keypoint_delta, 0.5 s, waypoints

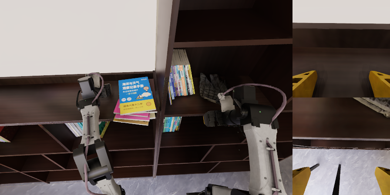R 317 566 359, -3 87 49, 100 0 7, 94. L -279 570 590, -5 43 90, 100 -1 6, 74. Camera 597, -2 75 66, 100 3 0

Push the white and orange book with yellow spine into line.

R500500500 L509520540511500498501499504
